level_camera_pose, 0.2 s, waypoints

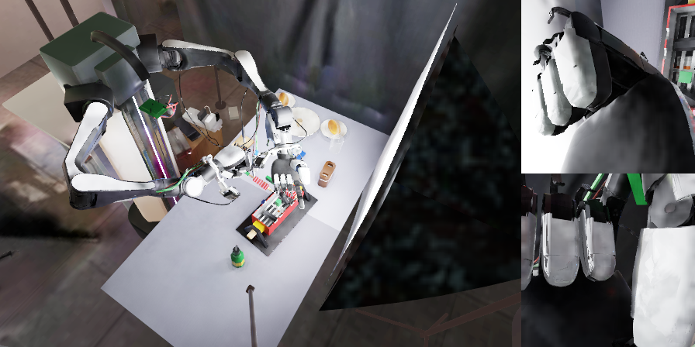R -69 998 695, 13 89 43, -59 42 -69, 9, tips 34 87 69, 35 51 74, 22 74 4, 40 70 -7, 51 71 -24. L 120 849 504, 70 -14 -70, -3 97 -23, 79, tips 30 -119 86, 32 -15 89, 20 -70 21, 33 -71 6, 48 -69 -7. Camera 1161, 0 83 56, 100 0 0
R483749424513589543441542431009t500500500i500500500m500500500r500500500l500500500 L530712376570486430497597477079t500500500i500500500m500500500r500500500l500500500

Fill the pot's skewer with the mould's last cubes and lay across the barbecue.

R486747419523589540443545431000 L531713377571486431497597478084t500501500i500499500
